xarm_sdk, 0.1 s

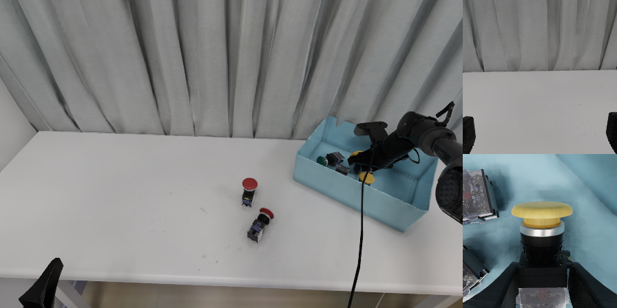R 566 -398 28, 37 7 -93, 17 -99 -1, 37. L 183 283 198, 99 -4 -13, -4 -100 1, 101. Camera 10 -5 567, 75 -1 -66, 0 -100 2
right.set_servo_cartesian([565.5, -398.0, 28.3, -179.4, -21.9, 9.3])
right.set_gripper_position(309)
left.set_servo_cartesian([183.2, 282.7, 198.1, 175.7, -82.4, 1.8])
left.set_gripper_position(849)

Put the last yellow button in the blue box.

right.set_servo_cartesian([570.3, -401.1, 34.0, -179.6, -23.2, 8.9])
right.set_gripper_position(0)
left.set_servo_cartesian([183.3, 282.7, 198.3, 175.8, -82.5, 1.7])
left.set_gripper_position(850)
